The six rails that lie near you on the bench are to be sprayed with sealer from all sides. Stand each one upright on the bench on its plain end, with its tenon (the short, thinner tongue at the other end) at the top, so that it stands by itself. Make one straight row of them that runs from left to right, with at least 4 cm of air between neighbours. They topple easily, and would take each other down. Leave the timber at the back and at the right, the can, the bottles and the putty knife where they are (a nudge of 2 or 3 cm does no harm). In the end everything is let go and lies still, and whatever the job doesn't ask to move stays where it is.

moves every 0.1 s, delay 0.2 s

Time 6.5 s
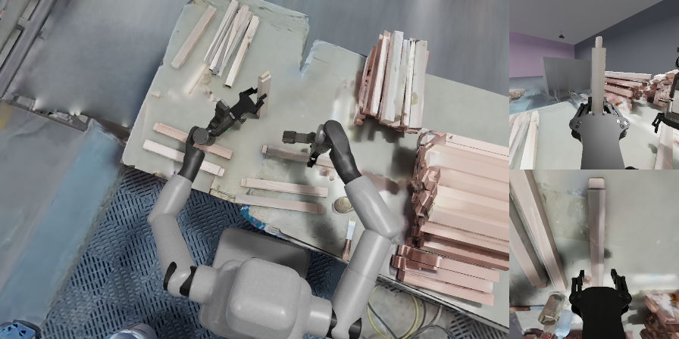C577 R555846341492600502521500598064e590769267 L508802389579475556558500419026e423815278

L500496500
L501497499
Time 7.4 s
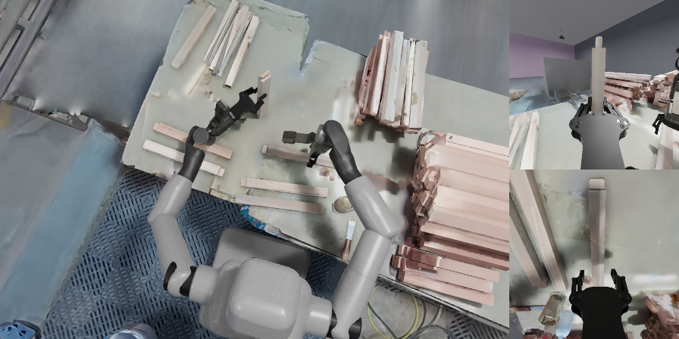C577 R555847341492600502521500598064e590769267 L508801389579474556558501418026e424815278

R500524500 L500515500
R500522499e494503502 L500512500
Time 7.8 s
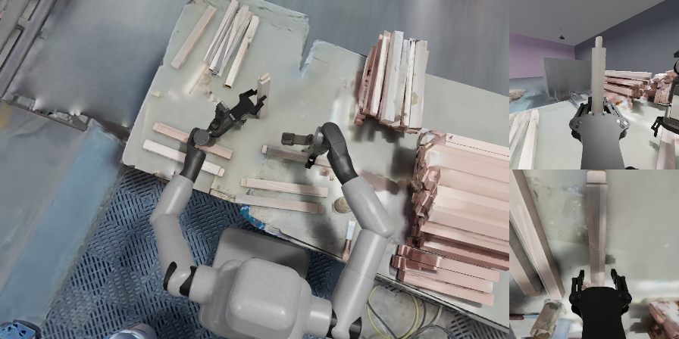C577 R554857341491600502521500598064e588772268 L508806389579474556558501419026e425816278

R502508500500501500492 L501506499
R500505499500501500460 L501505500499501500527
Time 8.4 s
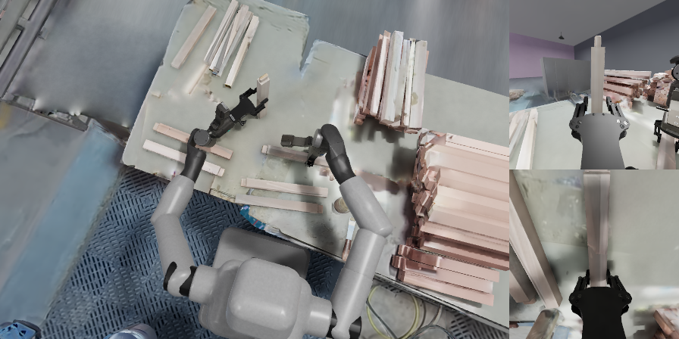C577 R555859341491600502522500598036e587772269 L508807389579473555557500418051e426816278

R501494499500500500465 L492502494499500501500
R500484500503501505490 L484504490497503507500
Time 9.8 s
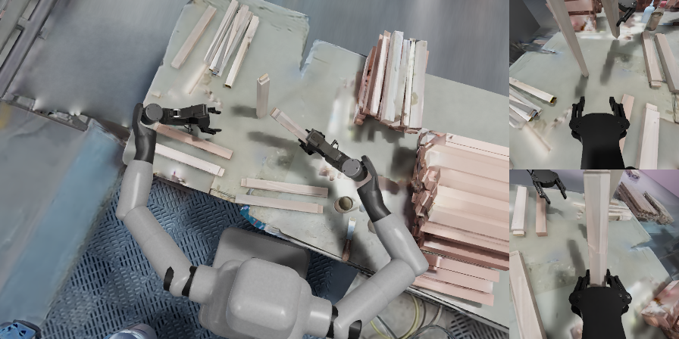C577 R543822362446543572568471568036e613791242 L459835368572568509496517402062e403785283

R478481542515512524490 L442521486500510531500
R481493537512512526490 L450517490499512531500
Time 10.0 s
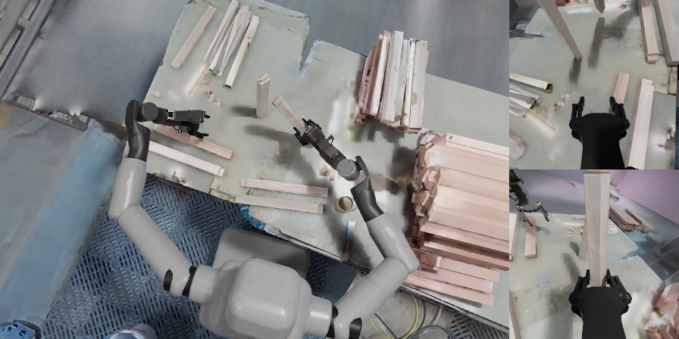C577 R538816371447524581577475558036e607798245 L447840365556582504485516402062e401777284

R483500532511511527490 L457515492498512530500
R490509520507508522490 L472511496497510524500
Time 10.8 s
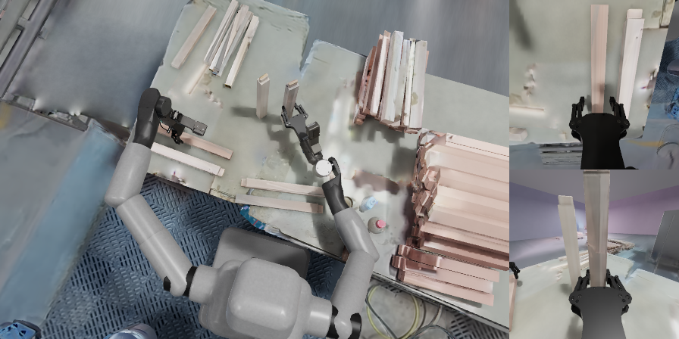C577 R532818383457492590590499543036e589813249 L432847363517598494463500407062e408763290

L496501499
L497501500
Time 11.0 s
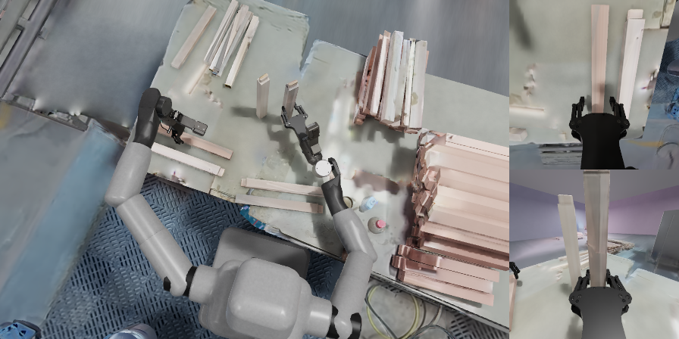C577 R532818383457492590590499543036e589813248 L432847363516598494463500407062e408762291

L497502500
L498501499
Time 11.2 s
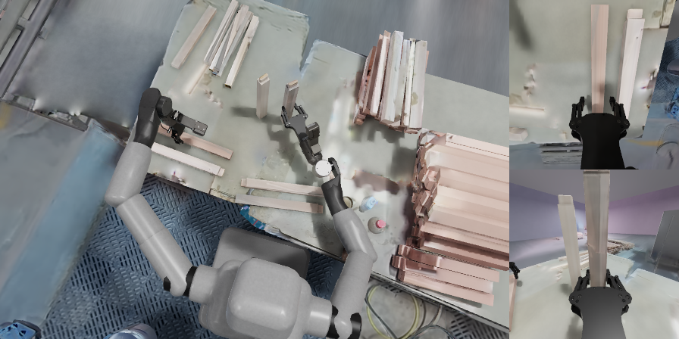C577 R532818383457492590590499543036e589813249 L432847363516598494463500407062e408762291

hold
hold
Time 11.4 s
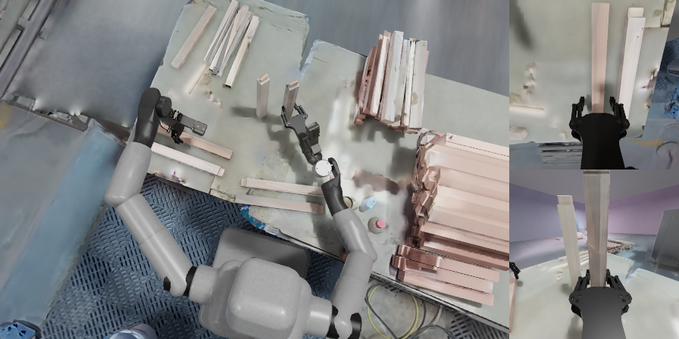C577 R532818383457491590590500543036e589813249 L432847363516598494463500407062e408762291

hold
hold
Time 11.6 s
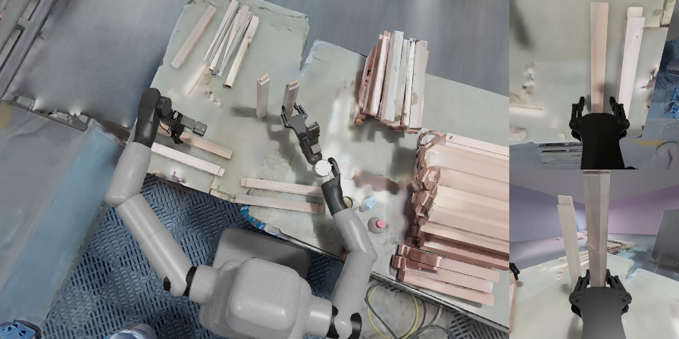C577 R532818383457491590590500543036e589813249 L432847362516599493463500407062e408762291

R500504500 L500506500
R500508500 L499512499
R500511499 L499519497
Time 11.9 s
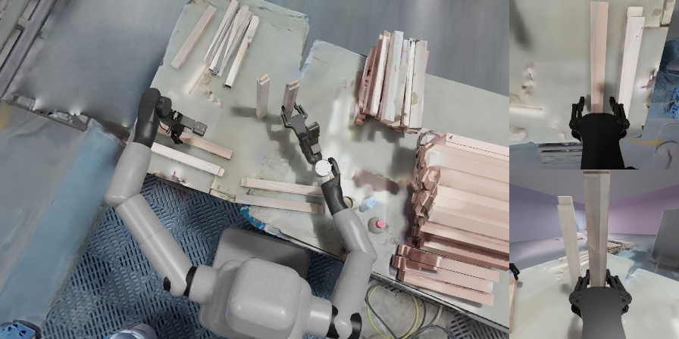C577 R532818383457491590590500543036e588813249 L432848363516599494463500407062e408762291

R500512499 L500521497
R500509499 L501520498
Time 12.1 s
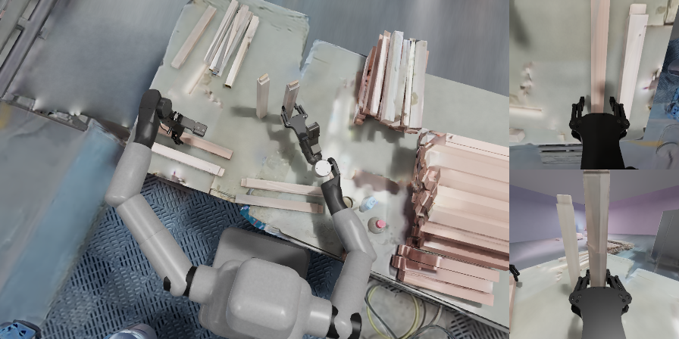C577 R532820383458491590590500543036e588813249 L431852362516598494463500407062e408764291

R500507499 L501517499e507500505
R499505499 L500512499500500500493e507496504
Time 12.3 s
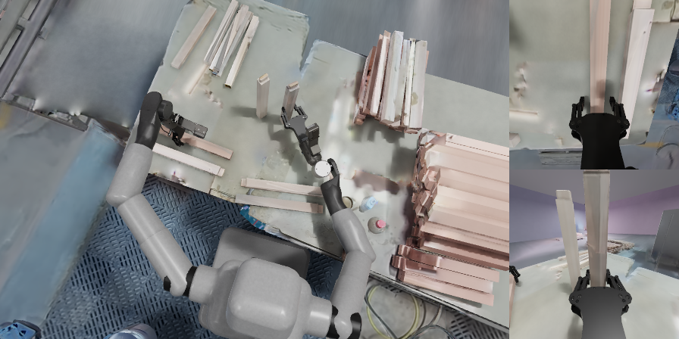C577 R533821383458491590590500543036e587814249 L432856362517598494463500407062e409765292

R499505499 L497507499500501501493
R499504499499500500527 L499503500500501500460
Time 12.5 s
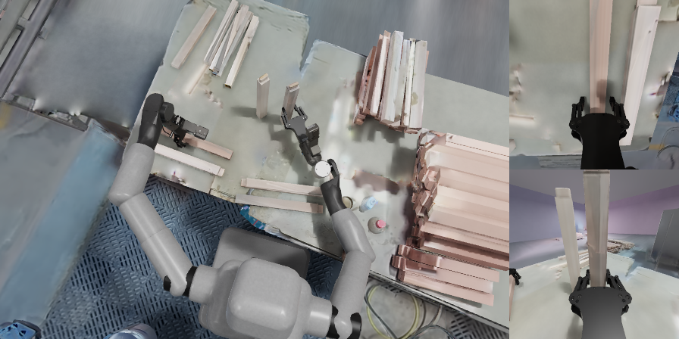C577 R533822383458491590590500543036e587814249 L432858362516598494463500407059e410764292

R499504499499500500527 L501502500500500500460
R499503499500500500523 L501501500500500500460
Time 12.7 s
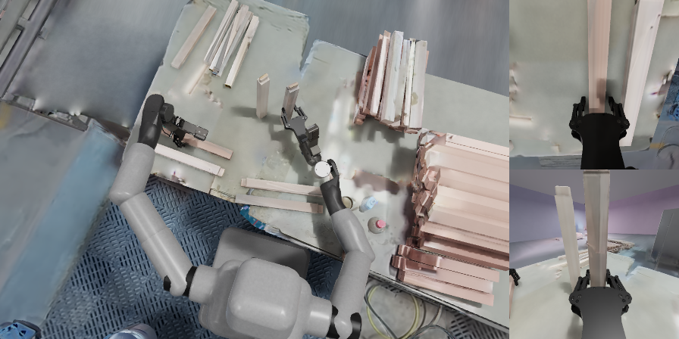C577 R533822383458491590590500543038e587814249 L431858362516598494463500407045e410764292

R500503500500500499506 L501501500500500500465
R501503498 L501496500500500500465
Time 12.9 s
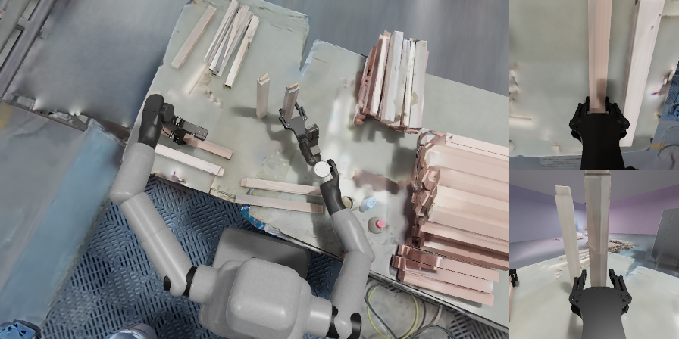C577 R532822383458491590590500543060e587814249 L431858362516598494463500407036e410764292

R502503496498499499500 L501492500500501501465
R504503490495498494500 L504480502505505504490
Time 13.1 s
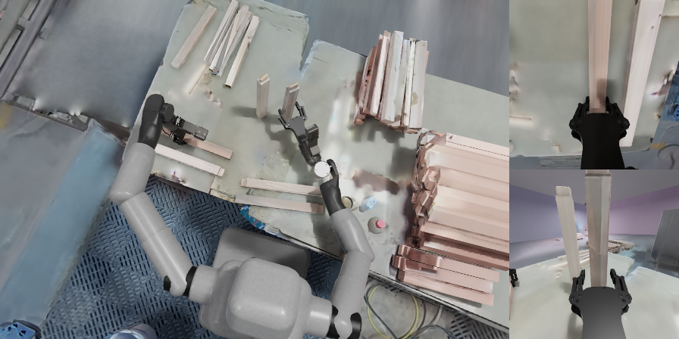C577 R532822383458491590590500543061e587814249 L432858362516598494463500407036e410764292

R506504484492497489500 L507470505509508507490
R507504472489494482500 L519460511515514510490
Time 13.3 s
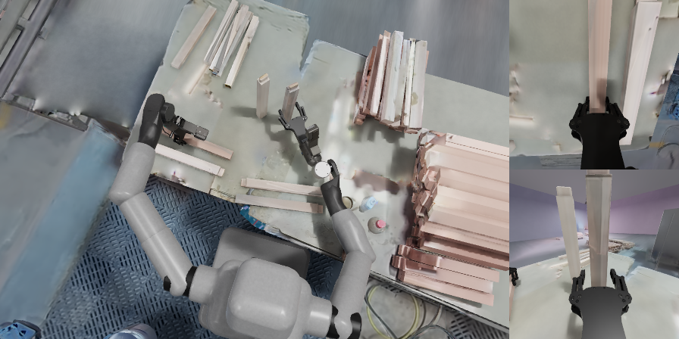C577 R533823381456496590590499544061e590813247 L431856362512599496461501408036e409761291

R507506462485491476500 L528456517520519514490
R507509455484490475500 L537455521521521514490
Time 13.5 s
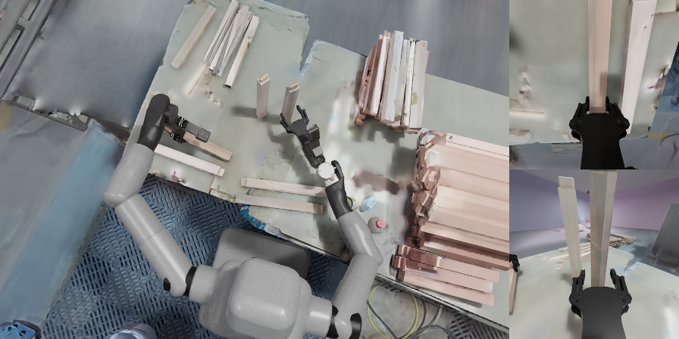C577 R535825374452514587586489549061e600809244 L435846365502600509449508414036e407755289

R504511452484490475500e528481486 L540456523521521514490
R502519447484490475500e521484488 L542458526522520514490
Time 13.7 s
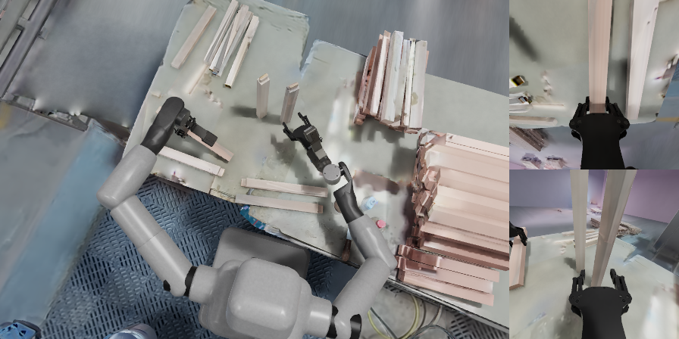C577 R537826367451528582582482555061e605805241 L440840369495598520439513422036e407751288

R502521445484490477500 L544460528522519513490
R501526443484490476500 L544463530522519513490
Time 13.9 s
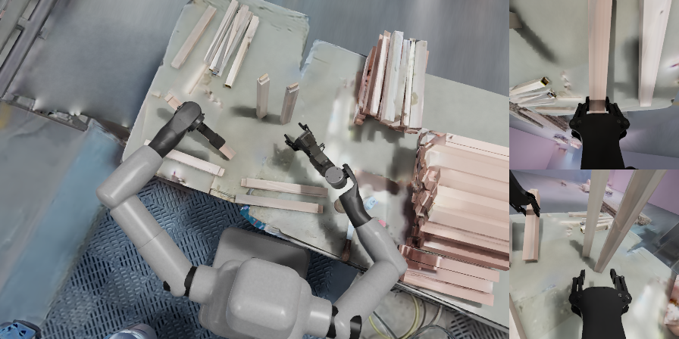C577 R537832354453552572571474565061e611800239 L450829376488590541424519437036e410746289

R498528442484490476500 L543464530523518513490e516496508
R495525443483488478500 L540467528524517512490e512501507
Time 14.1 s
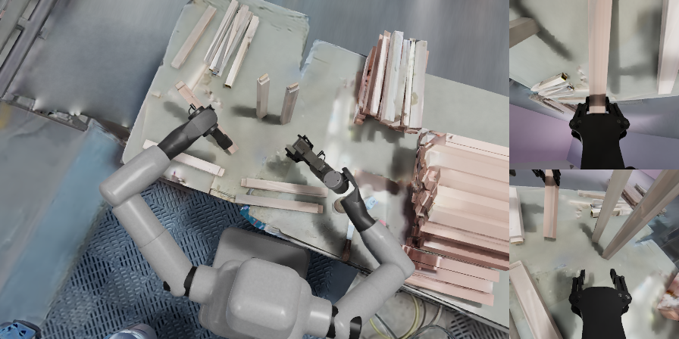C577 R538836345457564564564471571061e613797239 L456824381486583553417520448036e413744290

R495522446482487480500 L541472524523517510490
R496514454481486480500e493469526 L536477519523517511490
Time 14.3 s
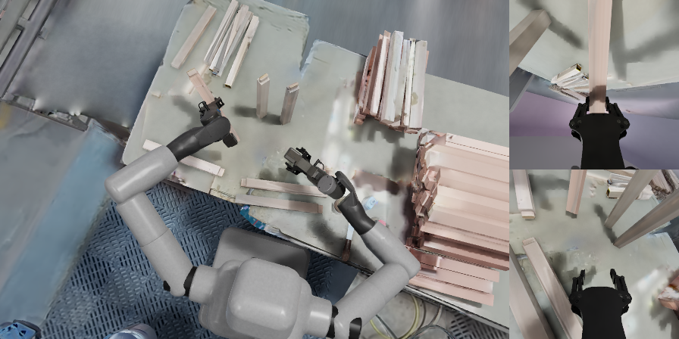C577 R536842333464578551553472580061e614792241 L464816388486570570409520462036e416743291

R495508460480485481500e486460533 L530479516524516512490
R499499471481484482500 L525485510525516513490e502513506
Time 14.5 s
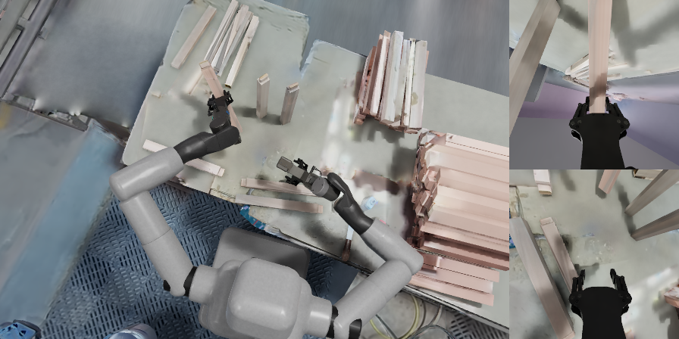C577 R535846320472591531537480591061e612783247 L473809394492552585403516481036e419743293

R505496477481483482500 L523489506525517513490e498521506
R507498488486488486500 L514501501518513509490
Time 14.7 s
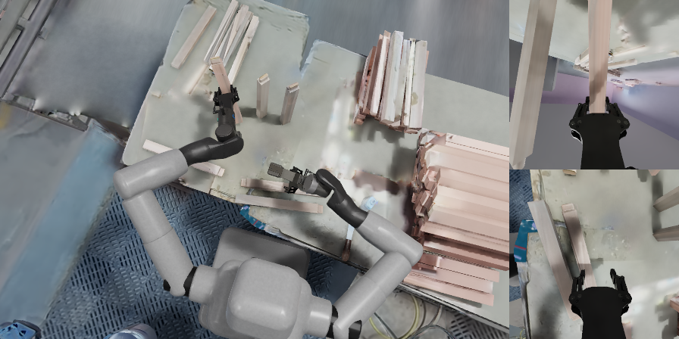C577 R534846314478596518527488596061e609776253 L478804396497537593401510493036e420745293

R507503495490493490500 L508505500513509506490
R505506498495497495500 L503505500507504503490
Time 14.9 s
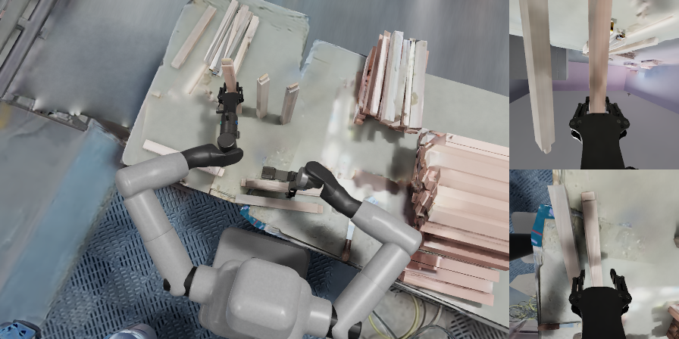C577 R534845311488599504514498599061e603766260 L481804397506521598400502506036e420748295

R503506501 L502505499e492517500
R503505500e498495501 Le491515499
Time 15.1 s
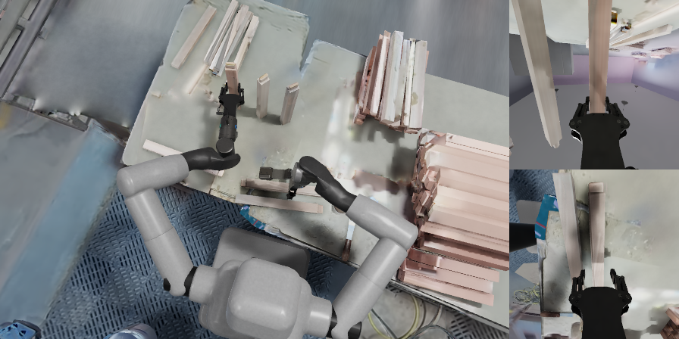C577 R535846310491600501512500599061e601764261 L482806396508518598400500508036e419750295

R502503499e499494501 L498500501
R503501500 L499498501
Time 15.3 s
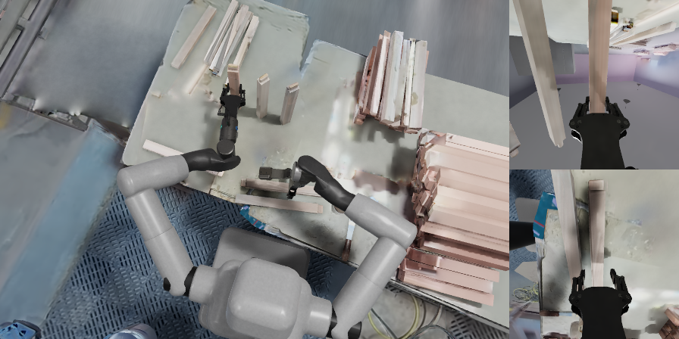C577 R535847310491600501513500599061e601763261 L482806396508518598400500508036e418752295

L499497501
L500498501
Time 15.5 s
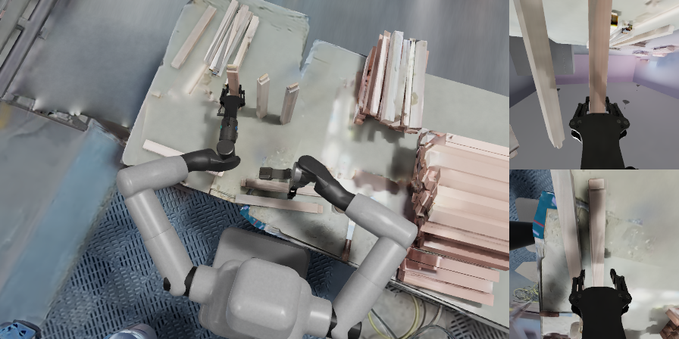C577 R535847310491600501513500599061e600762261 L482806396508518598400500508036e418753295

L501498501
hold
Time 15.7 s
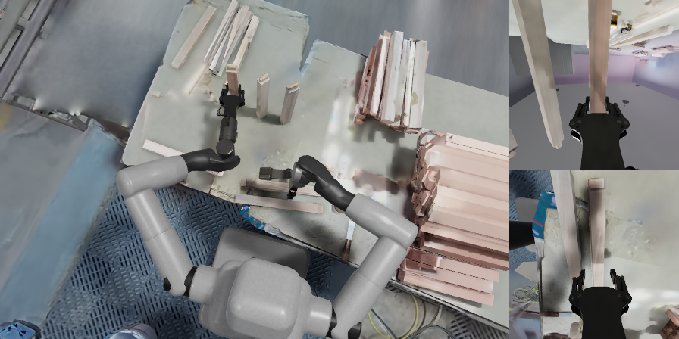C577 R535847310491600501513500599061e600762261 L482806397508517598400500508036e418753295

hold
hold
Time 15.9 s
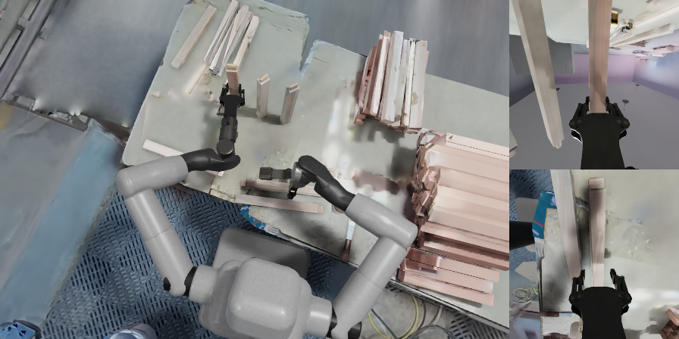C577 R535847310491600501513500599061e600762261 L482806397508517598400500508036e418753295

hold
R500507501 L499504500
R499514501 L499509500
R498520500 L500512499
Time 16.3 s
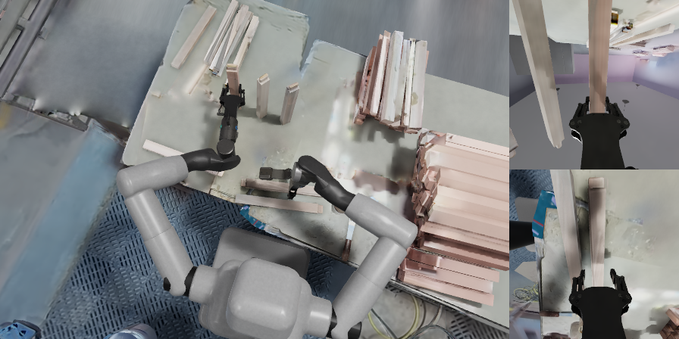C577 R536849311491600502513500599061e600763261 L482806397508517598400501508036e418753295

R498522500 L501512499e497514501
R499519499 L501509499e495514500
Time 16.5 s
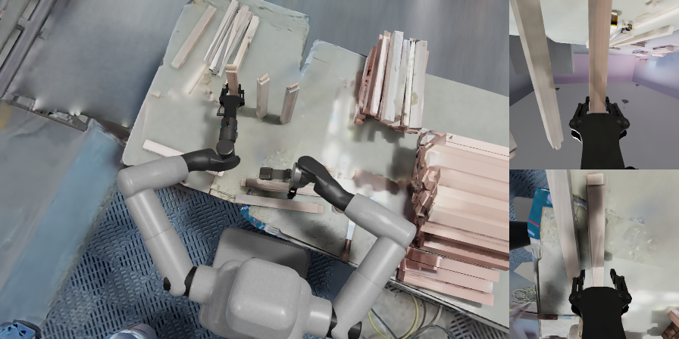C577 R535853311491600502513500599061e600766262 L482808397508517598400500508036e418755296

R499516499 L498508500
R498511500500500500495 L500505500
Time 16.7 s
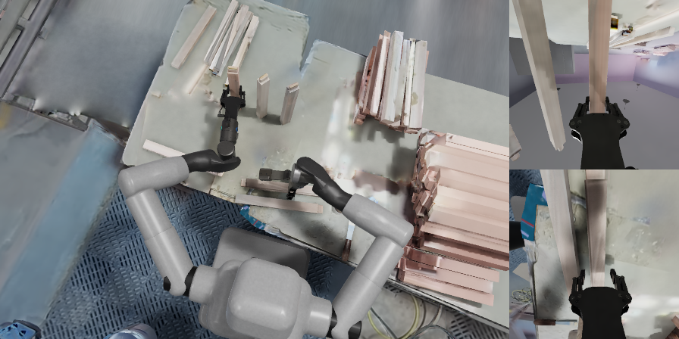C577 R535856311491600501513500599061e599768262 L482810396508517598400500508036e418757296

R498508500499500500495 L500503500
R499504500500499500460e497496502 L501502500500500500526
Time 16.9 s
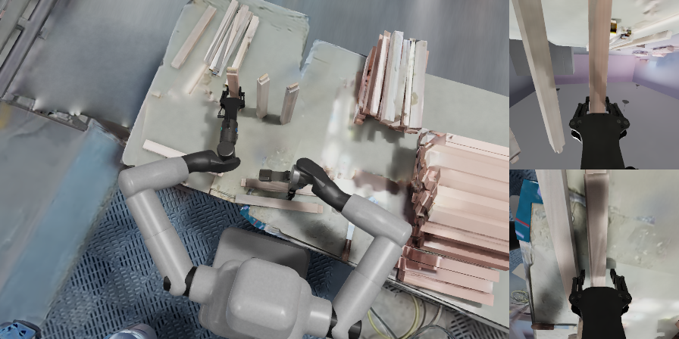C577 R535859311491600501513500599058e599769262 L482811396508517598400500508036e417758296

R500502500500500500460e498494501 L501502500500501500526
R500500500500500500460 L501502500500501500523e497505499
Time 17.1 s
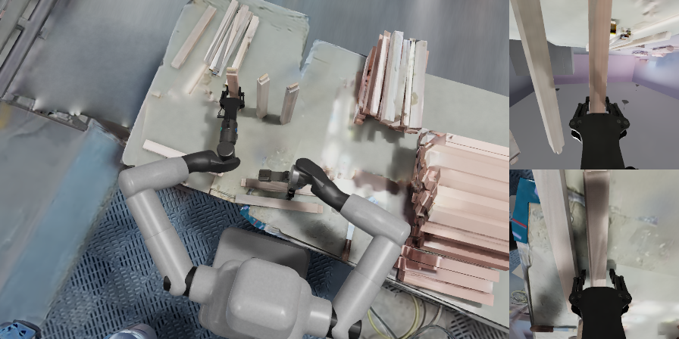C577 R535860311491600501513500599040e599769263 L482811397508517598400500508046e418758296

R499499500500499500466 L500503499499500501507e498505499
R499493500500499500466 L498502493
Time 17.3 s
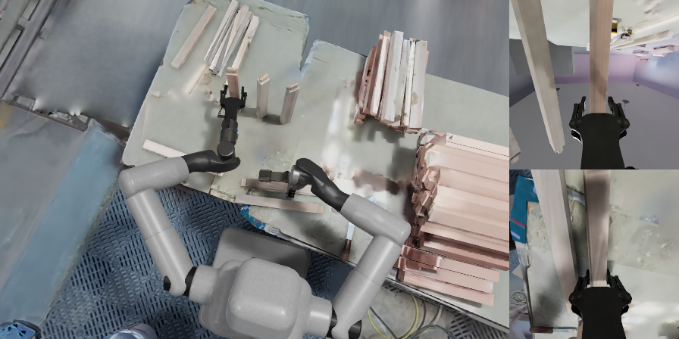C577 R535860311492600501513500599036e598768263 L482811397509517598400500509060e417759296

R499487500500500500465 L499499487
R499478502503502502490 L495496477496499498500
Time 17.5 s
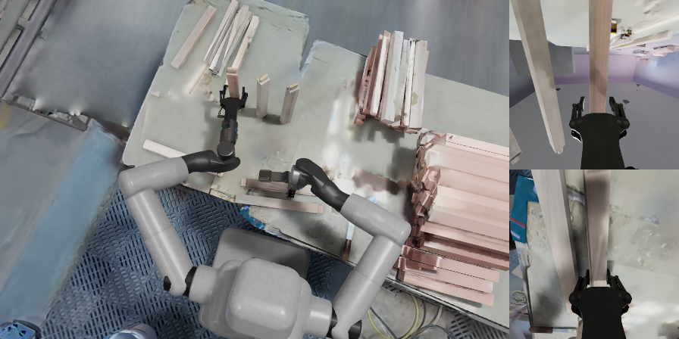C577 R535859311492600501513500599036e598767263 L482811396508517598400500508061e416759295

R499472504506503505490 L490494469493498497500
R500475510513507510490 L478493469487494495500
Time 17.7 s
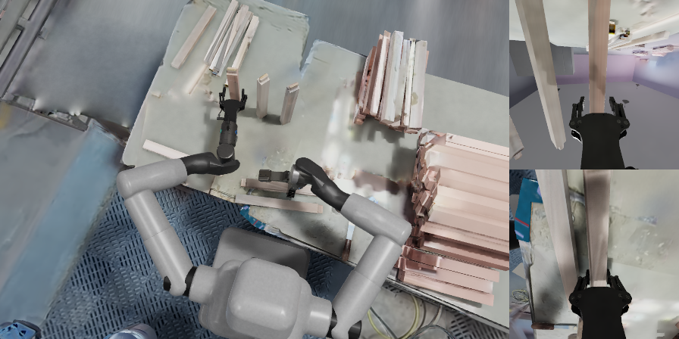C577 R535854311490599504514498599036e601766261 L480810390507521598400501507061e413758293

R500481514518511513490 L468495471481490492500
R503487515519513515490 L463500473481486490500
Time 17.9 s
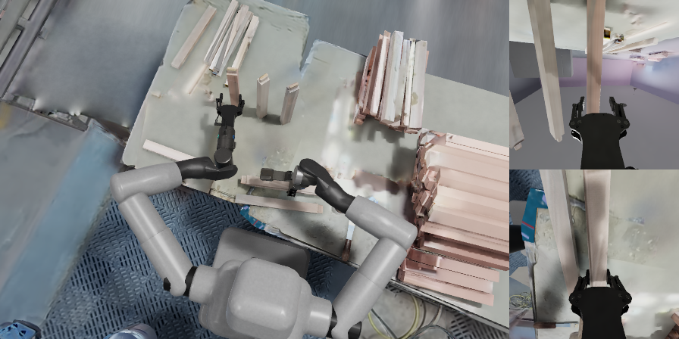C577 R535850314485598512519490598036e605768257 L476810385504529596400504503061e408756290

R504489517520513517490 L463509474483483490500
R508486521520514517490 L468522470484480489500
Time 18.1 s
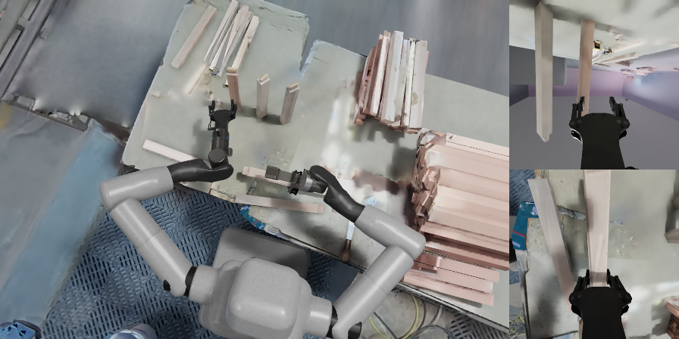C577 R537847318476591532532476592036e614777248 L466811378494545589402512487061e402755285

R510483522519514517490e519526461 L473529466485478489500
R512477527520514517490e514521465 L480535461486478489500
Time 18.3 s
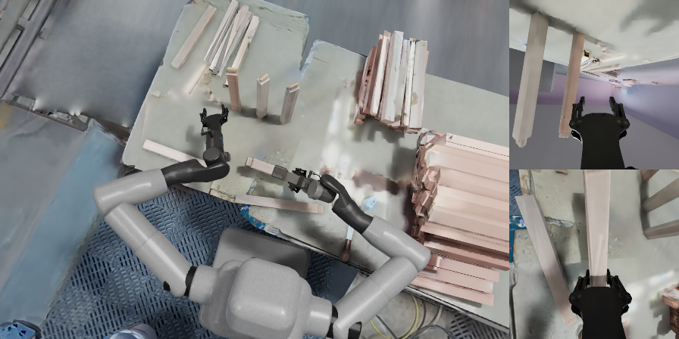C577 R538845322471585544542470586036e617782241 L460814374486553583405517474061e401755284

R516475529520514516490 L483538459487478489500
R517471532519514516490 L487539457487478489500
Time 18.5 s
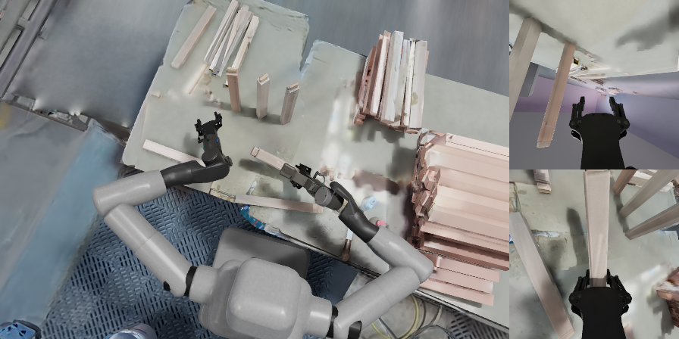C577 R541839330466569563557462573036e621787232 L454823364476565572415522452061e400757284

R518467534519515516490 L488538456486478489500
R520464538519516516490 L491533458484478489500e504493502
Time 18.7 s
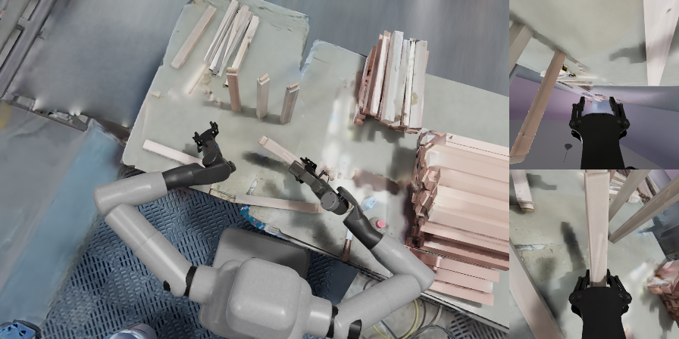C577 R544834335465559573566460564036e621790229 L452829357472572564423523440061e401758284

R521465540518516517490e490527494 L491528460483478491500
R520467543518516517490e483532502 L490519470483480493500
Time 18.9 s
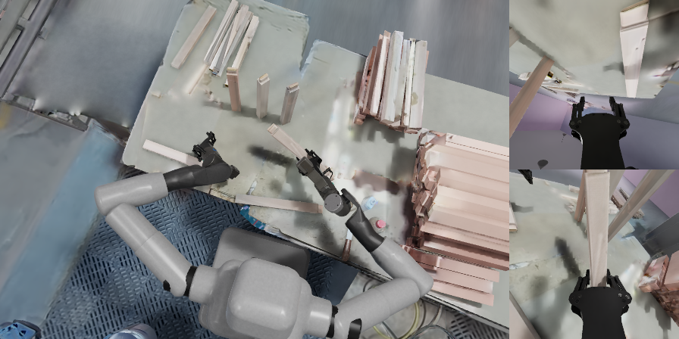C577 R549825345470540586580461546036e620795226 L449838345468583545440519422061e401757285

R519470544518516518490 L489517473481481493500
R517477544517516518490 L491513485485485496500
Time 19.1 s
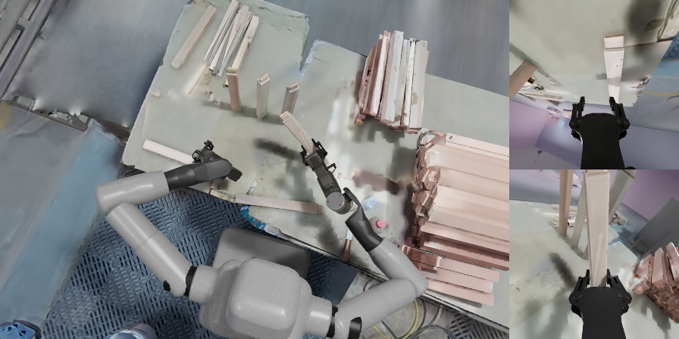C577 R552819352474528592587464535036e618800227 L448841340468589533450513414061e402756285

R515484544516517519490 L493511494490490499500
R510498540513516518490e455535521 L496508498495496500500
